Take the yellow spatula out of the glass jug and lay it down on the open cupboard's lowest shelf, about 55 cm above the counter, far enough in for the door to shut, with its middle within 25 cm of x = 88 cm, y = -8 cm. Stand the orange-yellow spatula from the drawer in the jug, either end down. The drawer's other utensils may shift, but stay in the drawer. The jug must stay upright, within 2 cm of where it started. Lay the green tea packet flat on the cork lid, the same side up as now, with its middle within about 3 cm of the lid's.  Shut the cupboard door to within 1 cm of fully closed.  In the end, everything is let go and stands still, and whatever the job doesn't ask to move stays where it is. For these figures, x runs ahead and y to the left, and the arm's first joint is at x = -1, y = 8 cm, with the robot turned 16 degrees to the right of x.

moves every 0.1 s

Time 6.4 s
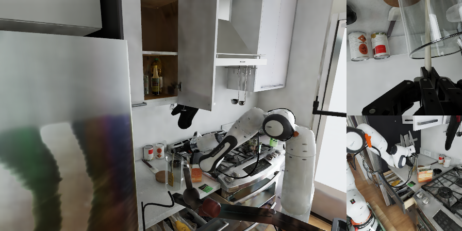C514 R498640553429546553435483426008e616564462

R502463491
R502445489
R503428489
R505417490
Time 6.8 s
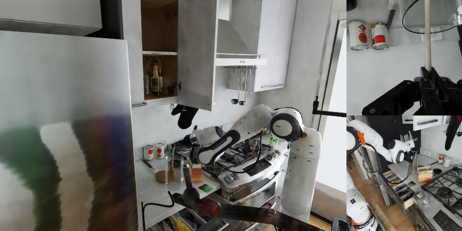C514 R499626552429545554435486426008e622562457

R506413491
R506414491
R505422493
R504430495
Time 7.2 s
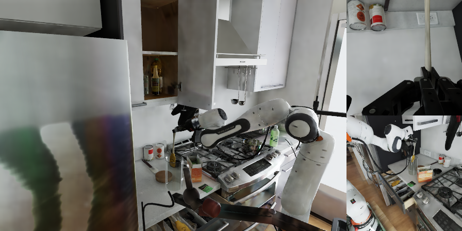C514 R500602550429545554435486426008e632560448

R503443497
R502453499
R501466500
R500474501
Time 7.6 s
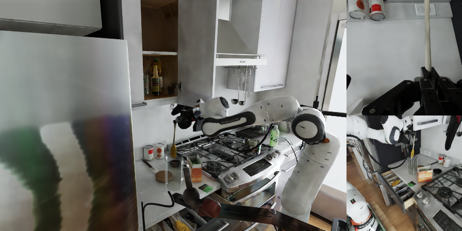C514 R501588549429545554435486426008e635559445

R499484501
R499491501
R499494501
R499496501
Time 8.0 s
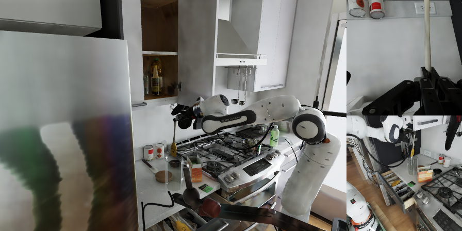C514 R501586549429545554435486426008e636559445

R499496501
R499495501
R499496501
R498497500
R498498500
